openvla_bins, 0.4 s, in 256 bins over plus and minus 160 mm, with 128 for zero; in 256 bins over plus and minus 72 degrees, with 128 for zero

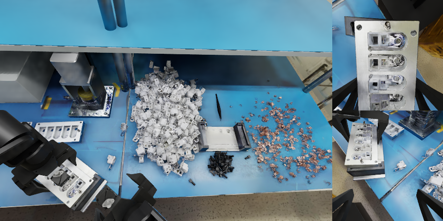R -126 208 383, -66 -13 74, 62 -65 44, 96. L -297 182 432, 8 71 70, -51 63 -58, 79. Camera 553, 8 -50 -86

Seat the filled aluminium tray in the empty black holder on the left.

128 128 128 128 128 128 244 127 128 130 127 129 127 153
